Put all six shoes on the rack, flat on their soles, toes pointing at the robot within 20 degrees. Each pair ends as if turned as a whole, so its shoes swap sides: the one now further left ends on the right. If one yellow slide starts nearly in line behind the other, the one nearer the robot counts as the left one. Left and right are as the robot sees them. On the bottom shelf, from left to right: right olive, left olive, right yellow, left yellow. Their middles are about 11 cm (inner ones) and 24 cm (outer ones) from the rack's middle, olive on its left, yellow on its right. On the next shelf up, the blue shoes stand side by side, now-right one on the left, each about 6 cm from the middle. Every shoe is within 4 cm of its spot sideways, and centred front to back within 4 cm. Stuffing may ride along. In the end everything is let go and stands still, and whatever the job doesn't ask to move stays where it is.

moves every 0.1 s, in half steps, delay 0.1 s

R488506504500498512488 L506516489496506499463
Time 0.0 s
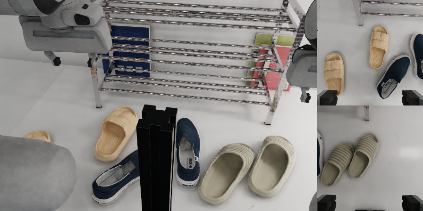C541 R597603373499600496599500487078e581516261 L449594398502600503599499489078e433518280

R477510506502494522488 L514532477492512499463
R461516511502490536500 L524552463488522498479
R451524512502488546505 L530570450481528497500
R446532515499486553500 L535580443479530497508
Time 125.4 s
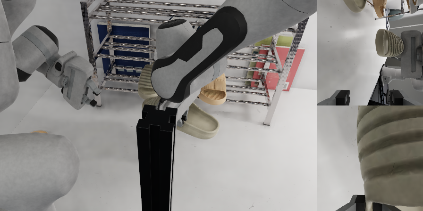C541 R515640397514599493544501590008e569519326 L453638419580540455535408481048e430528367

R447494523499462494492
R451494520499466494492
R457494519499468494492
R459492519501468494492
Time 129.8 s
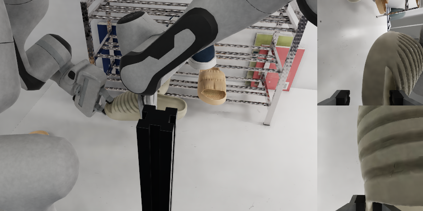C541 R498637403518598500502500600008e563524333 L463643415580540455535409480048e433527367

L504500499502502500460
L506490497502502500460
L506490497500500500470
L503490495500500498478
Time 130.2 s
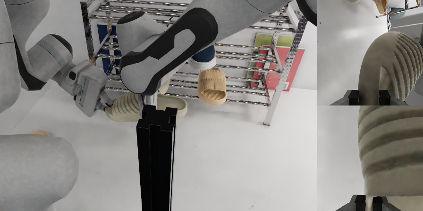C541 R498637403518598500502500600008e563524333 L464644416580541455535409479023e434527367

L503490495500500498478
L503490495500502498478
L503490495
L503490495
L503490495
L503490495
L503490495
L503492495
L503492495
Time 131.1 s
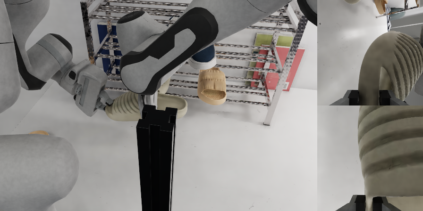C541 R498637403518598500502500600008e563524333 L464643416580541456535409479023e434527366

L503494495
L503494495
L501496496
L501496496
R498504500 L501496496
R498504500 L501496496
R496502501 L499496496
R496502501 L499496496
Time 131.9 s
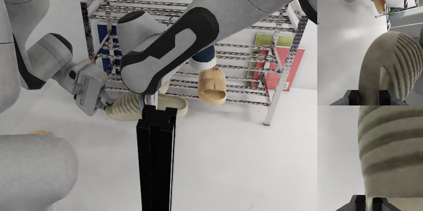C541 R498637403518598500502500600008e563524333 L464643415580541455535409479023e434527366

R496502503
R496502503
R496502503
R496502503
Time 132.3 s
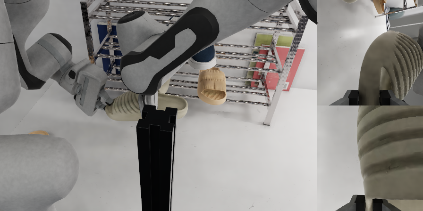C541 R499637403518598500502500600008e563524333 L464642415580540455534408479023e434527366

R496502503
R496502503
R496502503500500500519
R496502503500500500519
R496502503500500500518
R496502503 L493510509503496506490
R496502503 L490512512503496506490
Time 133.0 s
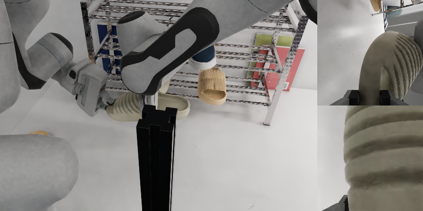C541 R499637403518598500502500600026e563524332 L465641414580538453532408479023e434527366

R496502503 L492510512503496506490
R496502503 L491512510501496506490
R496502503 L491510510501496506490
R496502503 L493508507
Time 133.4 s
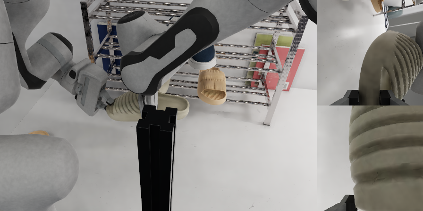C541 R498637403518598500502499600026e563524333 L465642414580540454534408478023e434526366

R498502502 L495504505
L496502503
hold
hold
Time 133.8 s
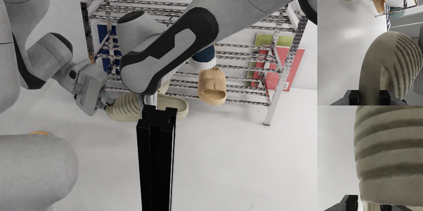C541 R498637403518598500502500600026e563524333 L464642415579541455535409479023e434526366

hold
hold
hold
hold
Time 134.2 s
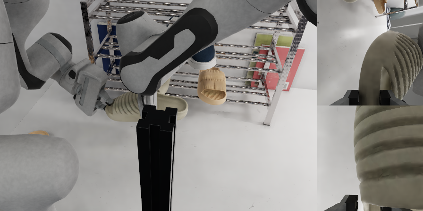C541 R498637404518598500502500600026e563524333 L464642415580541455535409479023e434526366

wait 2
R504470499
R506442497
R522420488492510501500
R539404477487518504500
R559422466479530508526 L495502493499488496490
R572448459476536512526 L490502488497476494490
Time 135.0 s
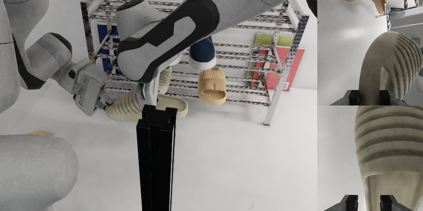C541 R500627403518598495510504599038e565522330 L464642415580541455535409479023e433526365

R580480454472540515514 L482504479496460490490
R582502448470540515500 L475504474496450490490
R582514446470542517500 L470502468498444490490
R580516446472542517500 L470498467502442489490
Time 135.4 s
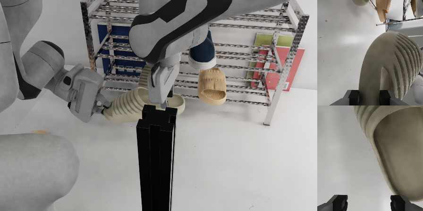C541 R510626399509597478531518593051e570519327 L461644412589535470534407491023e431526364

R578514446475542518500 L470498467505442491490
R578510446475544520500 L472498466505442491490
R578506446477544522500 L472498468505442493490
R579504448480544524500 L471500470505442493490
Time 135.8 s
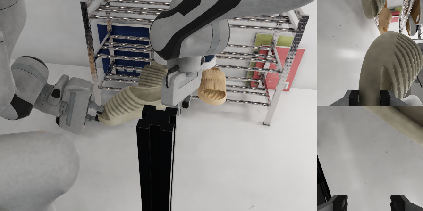C541 R520631395495593464549534581051e573518326 L457646408595530497531405502023e428523360

R579502448482544525500 L469504473505442495490
R579500448482546525500 L467506475505440495490
R577500449484546527500 L466510479506440497490
R575498449486546527500 L466512481506442497490
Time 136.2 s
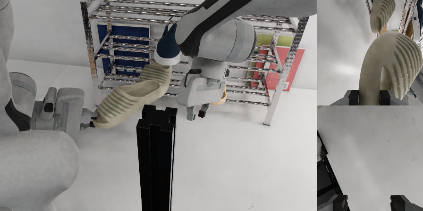C541 R530633390477587457561548563051e577516323 L453648404593527524525404510023e426522357

R573498449489546528500 L472512489504442499490
R573498449489546528500 L479512495504442499490
R571498452491548530500 L491510506504442501490
R571496452493548530500 L502508514505442503490
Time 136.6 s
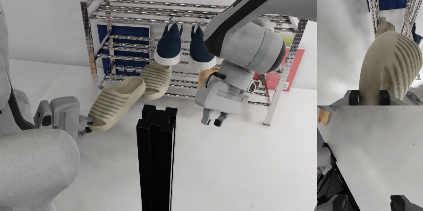C541 R539635385457579457567560544051e581514320 L450651403583525551519403517023e425521356

R571496452495548531500 L523502529505444505490
R569496452495548531500 L541496540503448508490
R567496452497548531500 L550492555501458508490
R565496453499550531500 L551490564500466510490
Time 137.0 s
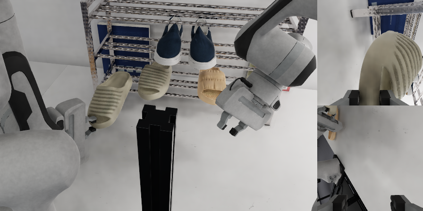C541 R549637381438570465566571524051e584513317 L454653409564525573513403522022e428521356

R565496455501550532500 L539490575500476510490
R563494455503550532500 L528490582500482510490
R564494457505552532500 L514494595498490511490
R564494457507552531500 L507498604495494509490
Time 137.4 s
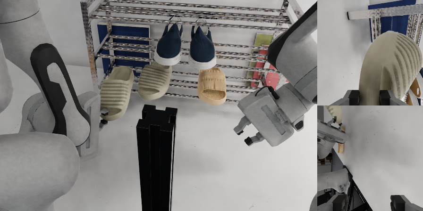C541 R559638377422559480559580507051e588513315 L460652418555528578514404524022e434520356

R556494460509548529500 L504502611495498509490
R549492463510544525500 L503508613493502507490
R539490469512538520500 L504516607493504507490
R523488478511526514500 L506526607491508508490
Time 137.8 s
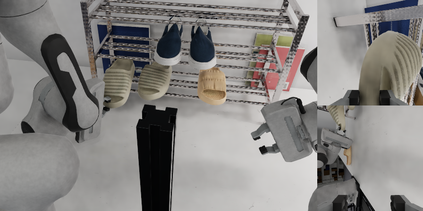C541 R567640373413549497549587497051e591512314 L460650433554532578518405526022e436521358

R510486484510518509500 L508534606491510508490
R500486488509512507500 L507536602491512508490
R496486490509510505500 L507540590493510505490
R496486490509510505500 L507544578495508505490
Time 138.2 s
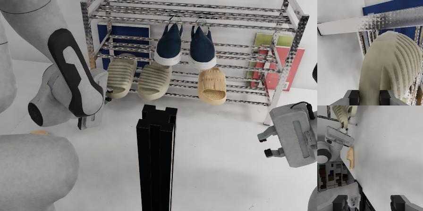C541 R569640372412547500547588495051e592512313 L460651445556536575521407529022e436524363

R498486490509510503500 L508546558495506505490
R498488488509508503500 L509546543496506503490
R500490490506506501500 L507536529496504503490
R503492493 L506528521
